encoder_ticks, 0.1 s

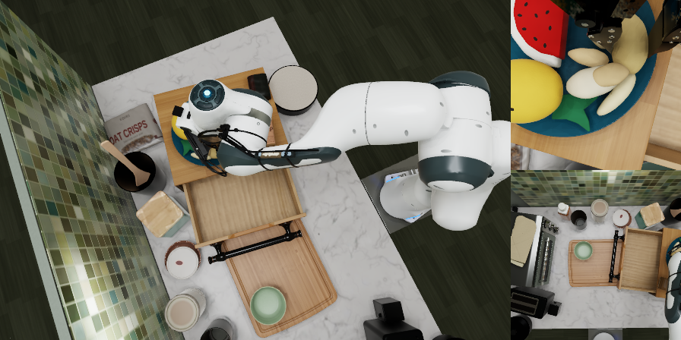R joints -36 18 1 -101 0 123 -41, 541 -373 172, 1 0 -100, -11 99 0, 39. Camera 551 -66 1127, -9 -21 -97, -92 39 1
1644,2258,2059,899,2048,3447,1576,39

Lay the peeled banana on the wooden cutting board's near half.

1652,2225,2064,915,2044,3392,1595,0
